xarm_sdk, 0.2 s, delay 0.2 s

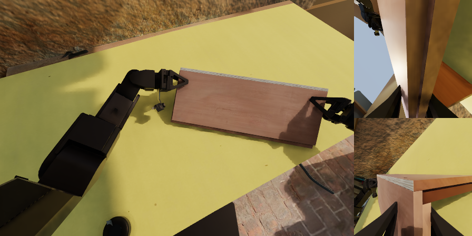R 529 -433 91, 72 67 -20, 34 -58 -74, 39. L 615 1 89, 15 -96 -23, 55 28 -79, 31. Base. Camera 219 26 519, 50 0 -87, 0 -100 0
right.set_servo_cartesian([529.4, -433.1, 91.5, -104.7, -39.9, -37.3])
right.set_gripper_position(330)
left.set_servo_cartesian([614.9, 0.5, 89.1, -106.3, 34.9, 179.4])
left.set_gripper_position(263)
base.move(0.0, 0.0, 0.0)

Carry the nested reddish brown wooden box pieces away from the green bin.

right.set_servo_cartesian([536.6, -436.8, 85.6, -104.5, -40.3, -37.4])
right.set_gripper_position(0)
left.set_servo_cartesian([623.7, -11.9, 87.0, -106.2, 35.1, 179.3])
left.set_gripper_position(0)
base.move(-0.1, 0.0, 0.0)
